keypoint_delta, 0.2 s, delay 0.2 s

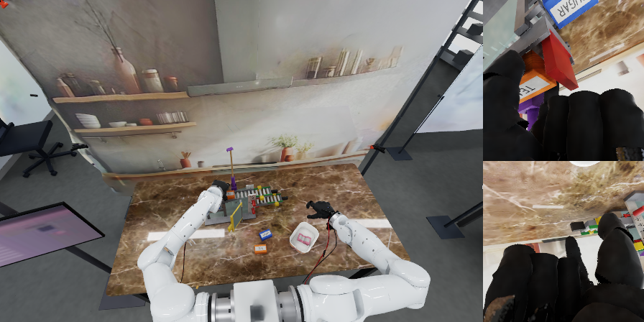R 353 1092 572, -81 58 10, -12 0 -99, 40, tips 0 -116 211, 11 -170 196, -24 -127 100, -12 -129 91, 9 -120 82. L -121 1038 658, 21 98 2, -14 1 99, 39, tips -31 116 205, -17 162 197, -28 125 101, -16 122 93, 2 118 86. Camera 1237, -2 75 66, 100 2 0

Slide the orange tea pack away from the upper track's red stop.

R500500500501500504500500496t501500500i500501500l500500500 L508500500494500525501501478t489492501i492513504m500500500
